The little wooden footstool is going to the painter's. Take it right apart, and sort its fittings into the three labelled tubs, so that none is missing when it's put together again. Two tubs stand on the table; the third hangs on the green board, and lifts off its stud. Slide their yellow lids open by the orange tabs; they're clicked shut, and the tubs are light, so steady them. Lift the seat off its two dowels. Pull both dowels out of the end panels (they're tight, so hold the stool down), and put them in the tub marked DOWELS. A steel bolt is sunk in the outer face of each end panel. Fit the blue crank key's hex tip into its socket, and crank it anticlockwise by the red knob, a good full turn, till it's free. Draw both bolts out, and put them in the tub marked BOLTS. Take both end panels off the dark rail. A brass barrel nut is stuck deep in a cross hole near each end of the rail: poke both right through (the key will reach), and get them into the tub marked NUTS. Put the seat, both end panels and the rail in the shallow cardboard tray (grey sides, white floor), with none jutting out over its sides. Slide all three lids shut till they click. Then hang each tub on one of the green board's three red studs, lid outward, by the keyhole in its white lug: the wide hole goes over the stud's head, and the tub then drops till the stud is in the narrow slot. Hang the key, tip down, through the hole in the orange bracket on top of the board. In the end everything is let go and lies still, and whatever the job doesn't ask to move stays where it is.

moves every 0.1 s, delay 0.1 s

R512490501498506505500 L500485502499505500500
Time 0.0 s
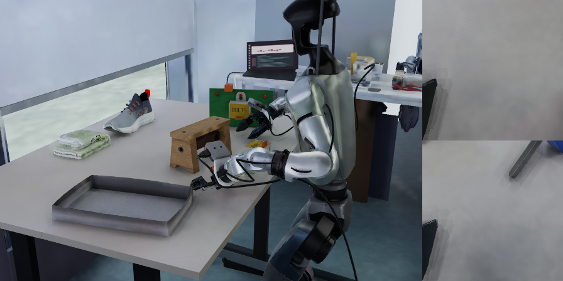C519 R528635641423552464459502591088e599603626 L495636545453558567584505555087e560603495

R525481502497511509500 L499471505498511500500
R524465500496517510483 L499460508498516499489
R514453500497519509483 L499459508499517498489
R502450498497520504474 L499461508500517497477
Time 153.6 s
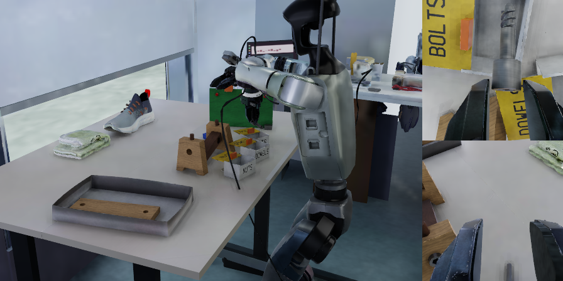C519 R503592637424535445441499581029e578577639 L534617621501599513555510417018e527564570

L497500501
hold
hold
hold
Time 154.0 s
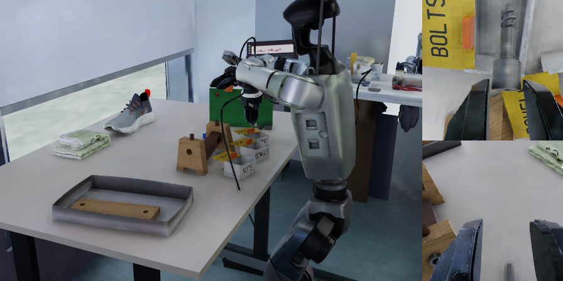C519 R503592637424535445441499581029e578577639 L533618622500599512552510415017e527564571

L499507500
L500515500
L500520501
L499521501
L498518501
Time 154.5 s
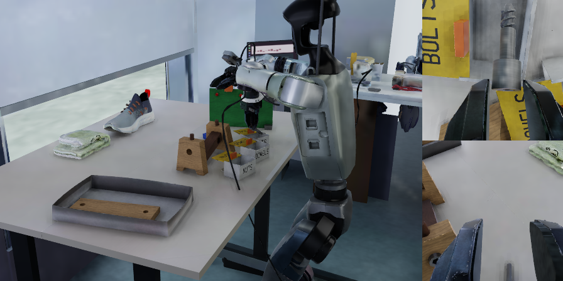C519 R503592637424535445441499581029e578577639 L533623622500599512552510415018e527567571

L498514500
L499508500
L500504500
L501502500500500499514
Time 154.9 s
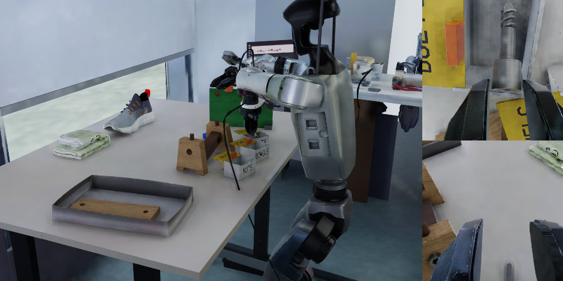C519 R503592637424535445441499581029e578577639 L533627622500599512552510415017e528569571

L500501500500500499511
L501501500500500499508
hold
hold
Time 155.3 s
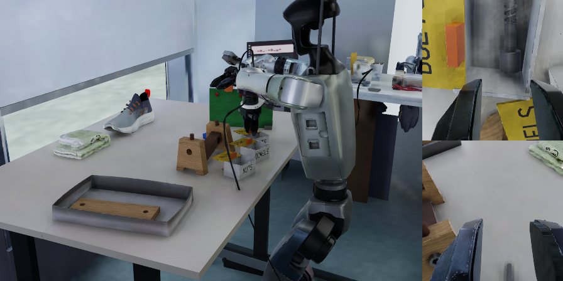C519 R503592637424535445441499581029e578577639 L533627622500599512552510415027e528570571

hold
L500495500
L500490500
L500479500
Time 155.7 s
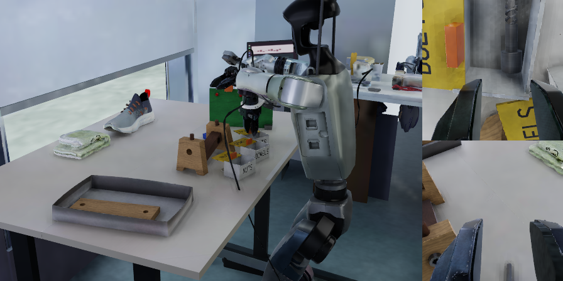C519 R503592637424535445441499581029e578577639 L533626622500599512552510415027e527569571

L501471500
L499464497506499495500
L498461495512499489500
L501473495510500491500
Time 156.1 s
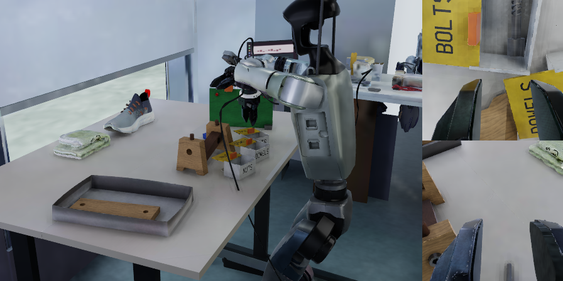C519 R503592637424535445441499581029e578577639 L530616622502599517554513417027e525564569

L503478492511499491500
L497476486513496490500
L487474478516491489500
L489477475517491490500
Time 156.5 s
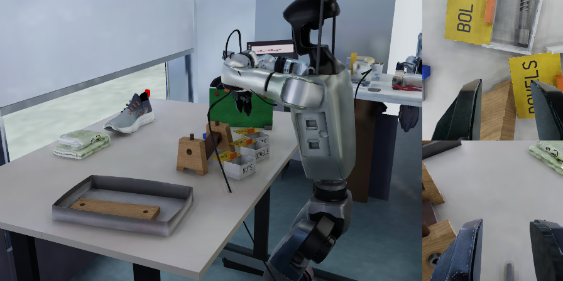C519 R503592637424535445441499581029e578577639 L526607618510594532561519423027e515563557

L488482473516490492505
L486483472515488493505
L494487483510493496500
L493490482509492497500
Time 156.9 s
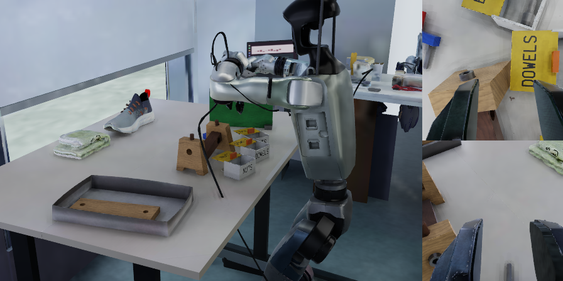C519 R503592637424535445441499581029e578577639 L518602608512586549575524438031e508567540

L488491478510488497500
L481493471511483496506
L483492473512483497506
L483493475511483497505
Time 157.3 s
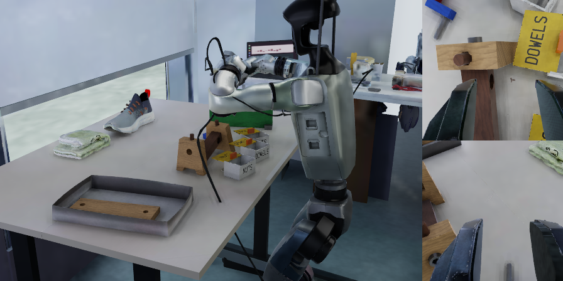C519 R503592637424535445441499581029e578577639 L513601600507581558584526453034e507571529

L483493475511482498500
L483494477510482498500e510518473
L484495477509481499500
R496504485500497500500 L485494481508483500506
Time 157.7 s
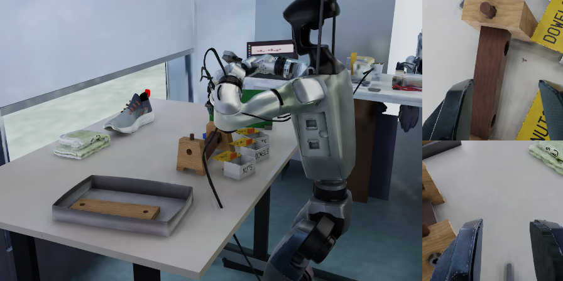C519 R503592637424535445441499581029e578577639 L505602589494573568595526481038e511578516

R493507471500494500500 L487495482507484500505
R491509464500492500500 L489496486506487500500
R491511462500491499500 L491498487506487500500e509503484
R491512461500491499500 L492500488506486500500e510500483
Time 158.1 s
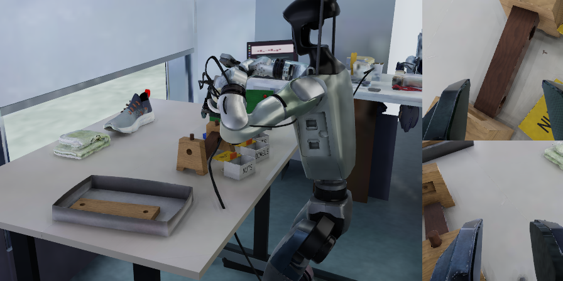C519 R501593628428535440435498576029e576578638 L499601582480569570597526503043e514584511

R491511464500491499500 L495500489506487499500
R491510464501491499500 L496500491506488498505
R490511463501491499500 L495501490505487499505
R491511464501491499500 L496502491505488499500e509501488
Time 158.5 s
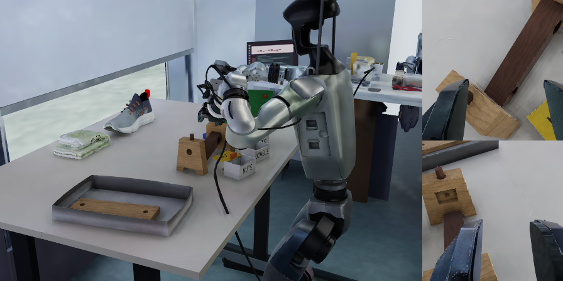C519 R497597615436535432427500568029e572581637 L495602577468565569595524521046e518585506

R491511464501491500500 L497503491505487498500e509500488
R491511463501491500500 L497502492506486499500
R491510466501492500500 L499503494506488498500
R491510466502492500500 L499503494506488499500
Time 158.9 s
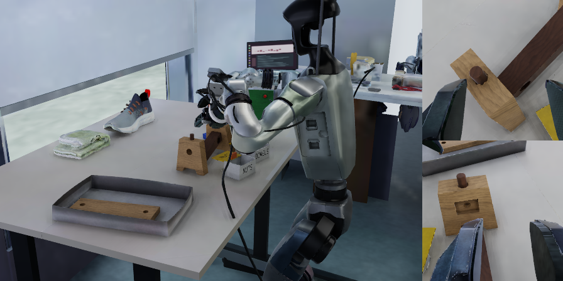C519 R494601601444535425420500559029e566583633 L493604573457562565590522539047e521586503

R490511464502492500500 L499504495506487499500
R491510465501492500500 L500504495505487499500
R491511466501492500500 L501505496505487498500
R490511466501491500500 L503508496505487498500
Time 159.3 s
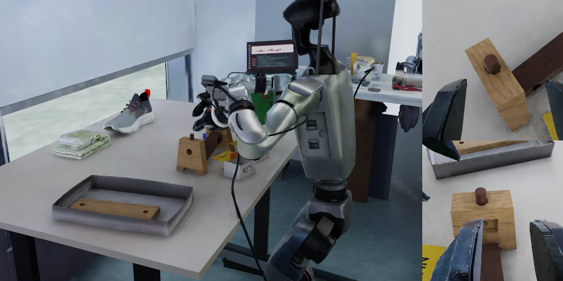C519 R491604589452536420414500551029e559585628 L491605570446558561581519555047e524590501

R491510466502491500500 L504509497505488498500
R494507480502495500500 L504506498503493499500
R498504492 L504508498504490499500
R500502497 L505512498506485499500e508516504
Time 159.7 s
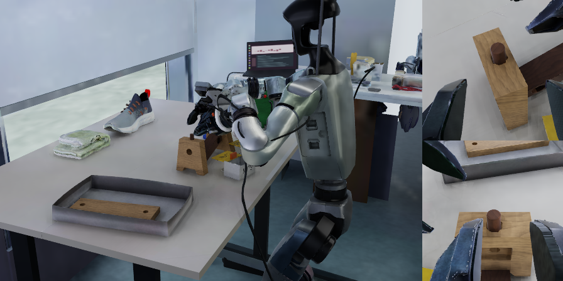C519 R488607580459537417410500544029e553586622 L491608569438556555573514567047e526594502

R501500496 L507515499508482499500e512524509
R501500496 L507514499507482500500
R501500496 L507511500505487500500
R501500497 L506508500503491501500
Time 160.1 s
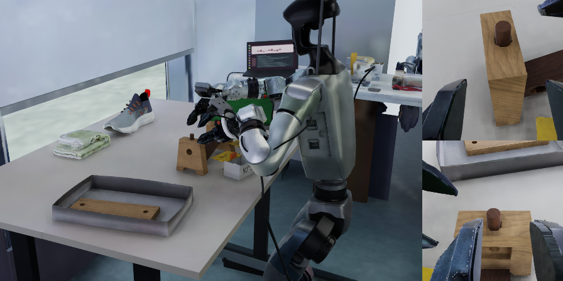C519 R488607579459537417410500544029e553586622 L492612568430553547559507580047e529601505

L506507501503493501500
L507507502503494500500
L507507502503495500500
L507507502503495500500
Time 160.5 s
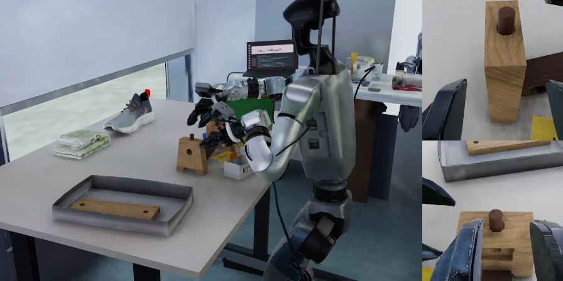C519 R489607579460537416410499543029e553586622 L494615568424551540549504587047e534607509

L507507502503494500500
L506504501502496501500
L505502501
L504501501
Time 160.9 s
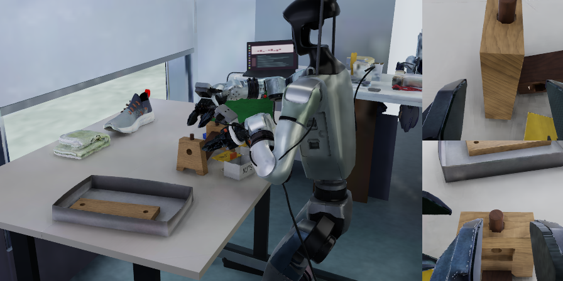C519 R489607579460537416410499543029e553586622 L495617568421549536543503590047e537610511

L505501502
L505500501
L505500502
L504499502
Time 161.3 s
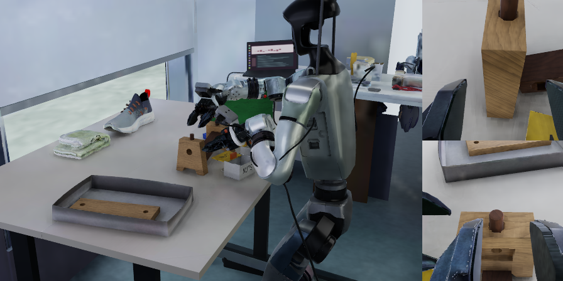C519 R489607579460537416410499543029e553586622 L495618568420549536542503591047e537610511

L503500501
hold
hold
hold
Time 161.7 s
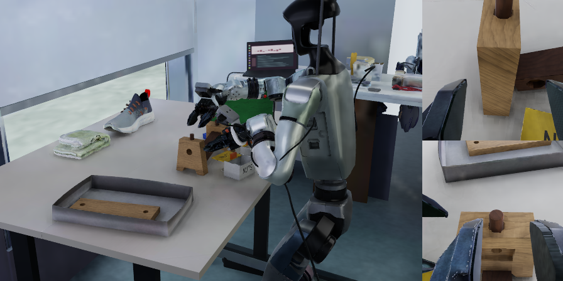C519 R489607579460537416410499543029e553586622 L496618568421549537543502590047e537610510

hold
R499505495 L494506501500502500500
R498510489 L489511502500503499500
R497514487 L483515501499503500500
R497516488 L482515502
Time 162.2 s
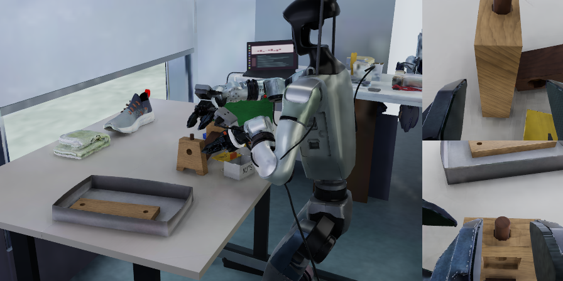C519 R488608575460536416409499542029e552587620 L494620569423550539546502589047e537610509

R498513492 L484511502
R498509495 L487508502
R497507498 L492503502
R497507497 L496501501
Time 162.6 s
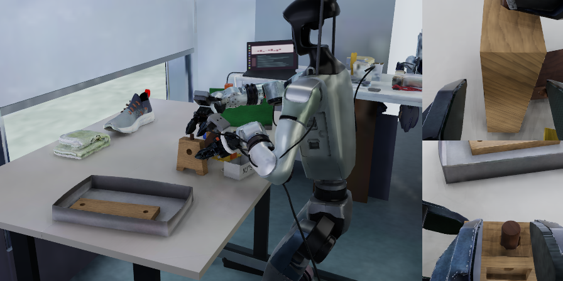C519 R488612572460537416409499542029e551589618 L490624570423550539547502588047e537609509

R498505499 L498499501
R499503500 L498499501
R500502501500500499471 L498499500501500501460
R500502501500500499471 L498498500501500501460
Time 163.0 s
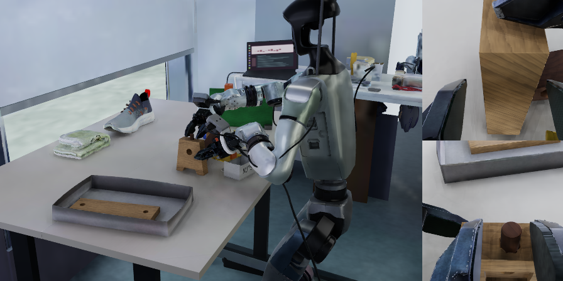C519 R487613571460537416410499543022e551589617 L489624570423550540547502588040e537609509

R500501501500500499485 L498499500500500500467
R501501500500500499489 L498499499500500500473
R501501500500500499489 L499499499500500500473
R501501500500500499489 L499499499500500500473
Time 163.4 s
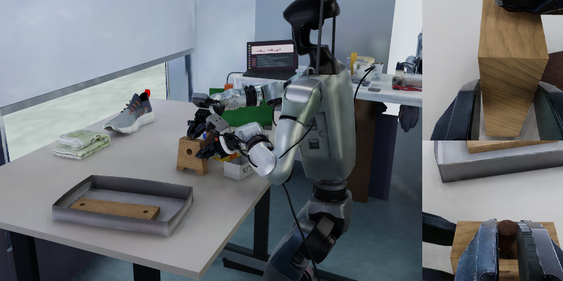C519 R487613572459537416410499543011e551589617 L489624570423550540547502588028e537609509

R501500500 L500502499
R501499499 L502505498
R500498499 L502505498
R500498500 L501505498
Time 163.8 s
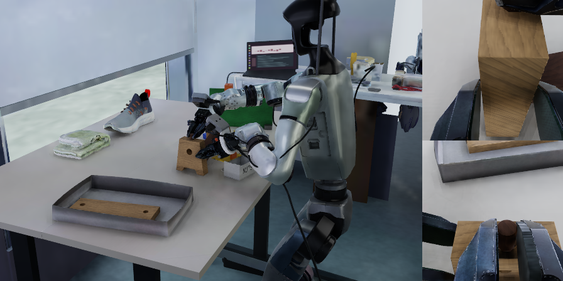C519 R487613571459537417410499544011e551589617 L489624570423549541547501588028e537609509

R499495500 L501505499
R499491499 L501505498
R499487499 L501505498
R500483499 L501505498
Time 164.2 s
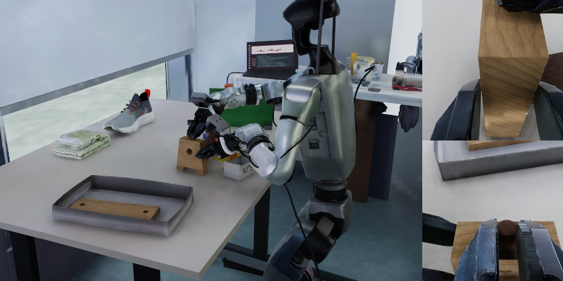C519 R487613572460540417410500544011e550588617 L489624571423548541548501588028e537609508

R499484499498499502490 L501505498
R499481498497499503490 L500505497
R499480498497499504490 L500504496
R499484498497500503490 L500504497
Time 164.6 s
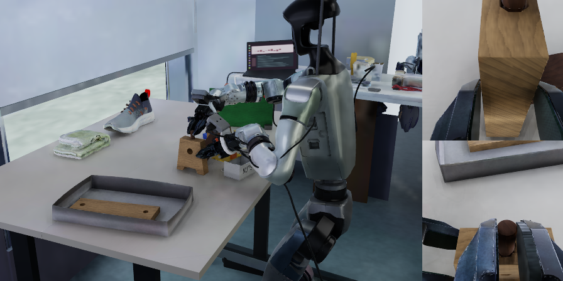C519 R487611572460540418410500544011e550587618 L489624571423548542548500588028e537609508

R499485499 L499501498
R499483499 L498498499
R498487500 L498499499
R498492501
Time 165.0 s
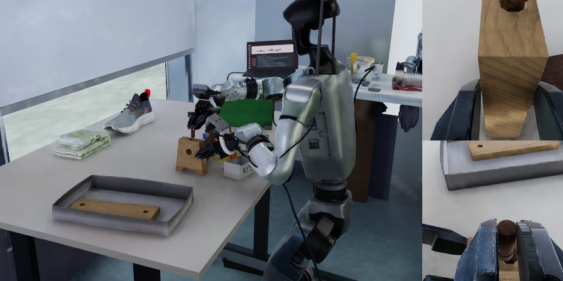C519 R487606571461539417409499542011e551586619 L489624570423549540547502588028e537609509

R498494501
R498494501
R497495501
R497495501
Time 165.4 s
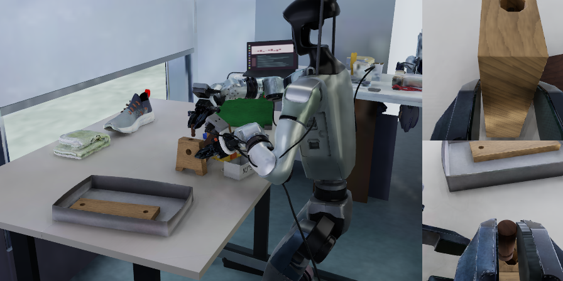C519 R488606571461539416409499542011e551585619 L489624570423549540547502588028e537609509

R497496501
R499497500
R499498500
hold
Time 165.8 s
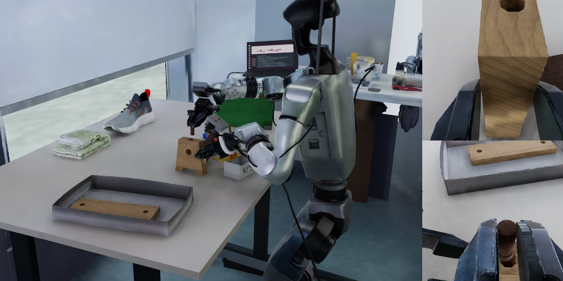C519 R487605571460537416410499543011e551585619 L489624570423549540547502588028e537609509

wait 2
R508499512499501499490
R517498525498503498490
R519499525497503497490
R525500517496502498490
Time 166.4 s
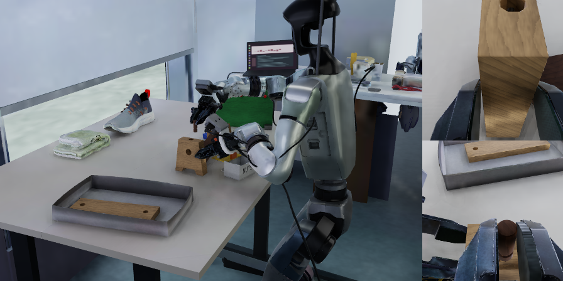C519 R490604578457537417411500546011e555586624 L489624570423549540547502588028e537609509

R531501515496502499490
R532501515497503499490
R534500509497501500490
R537502507497501501490
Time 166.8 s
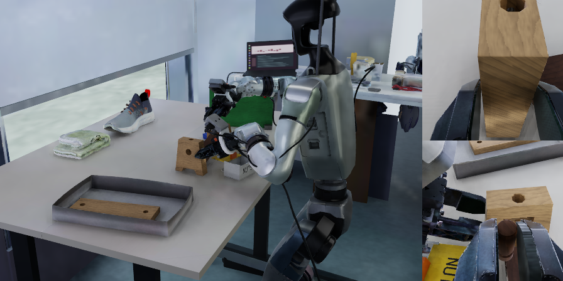C519 R500605585455535418413504550011e566588631 L489624570423549540547502588028e537609509

R537503506497502501490
R537503504497501503490
R537505504498500503490
R535506506498500503490
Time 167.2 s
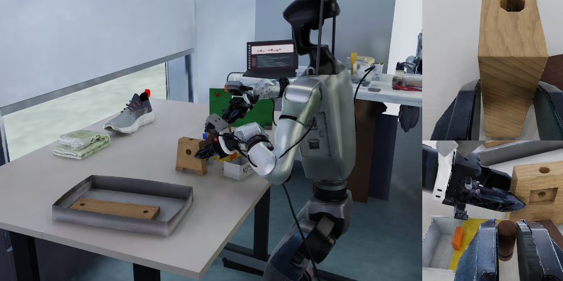C519 R513608588452532418415505552011e580589636 L489624570423549540547502588028e537609509

R535508506499500504490
R535511507499500504490
R532512507501499504490
R521507504501499504490
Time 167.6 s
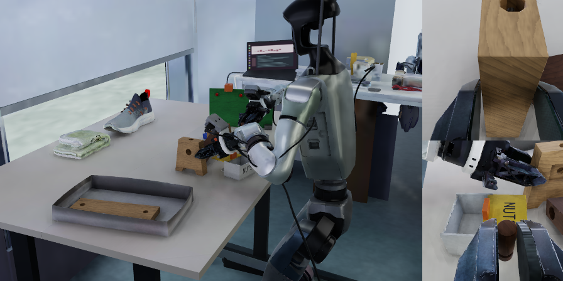C519 R524611591450529419416505554011e592588637 L489624570423549540547502588028e537609509

R518507503501499503490e517501496
R518510503
R518512505502499501490
R515509504
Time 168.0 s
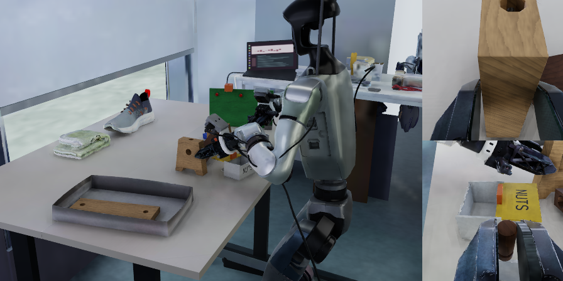C519 R532613592449527418415501553011e599588636 L489624570423549540547502588028e537609509

R513509504
R511509503
R511510503
R511510503
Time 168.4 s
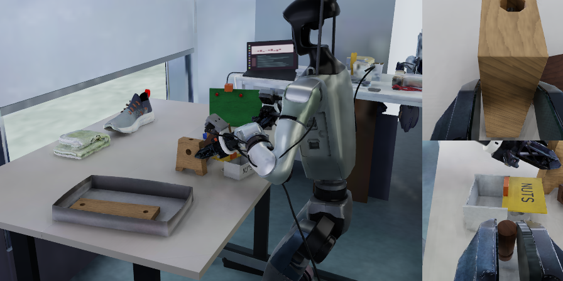C519 R535614593449527418415499553011e602587635 L489624570423549540547502588028e537609509

R511510503502499499490
R510509502
R508508501
R506507501
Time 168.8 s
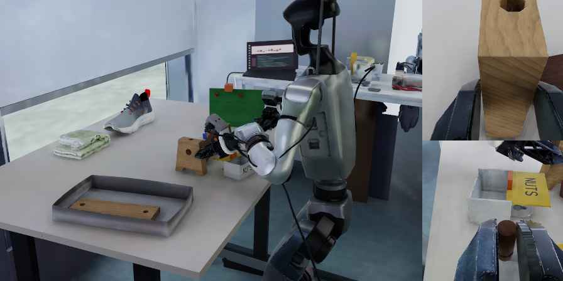C519 R537616594449527418415497552011e603587635 L489624570423549540547502588028e537609509

R505507500
R505507501
R505506500
R505506500
R504505500
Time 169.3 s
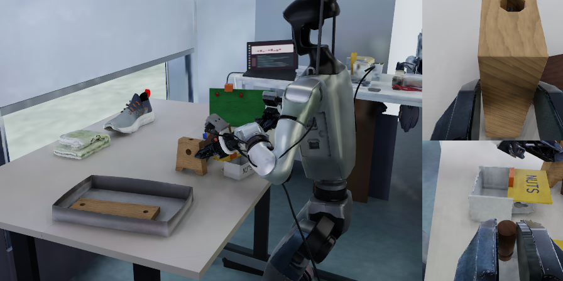C519 R537616594449527418415498552011e603587635 L489624570423549540547502588028e537609509

R503503500
R502502500
hold
hold
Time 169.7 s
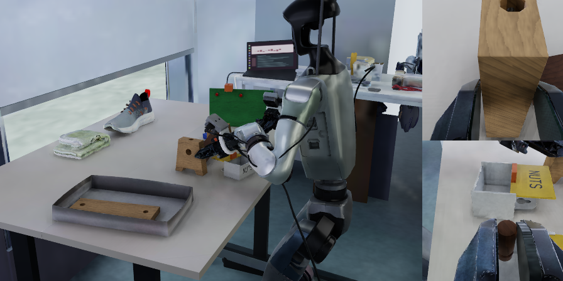C519 R538617594450528418415498552011e604587634 L489624570423549540547502588028e537609509

hold
R498507499
R496513499
R494517499
R494518499
R496516499
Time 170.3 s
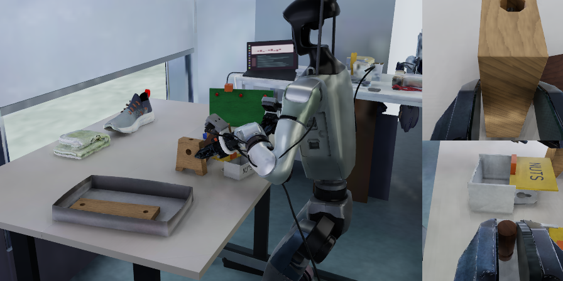C519 R537622594450528418415499552011e603590634 L489624570423549540547502588028e537609509

R499513500
R500507500
R499503499
R499500499499500501514
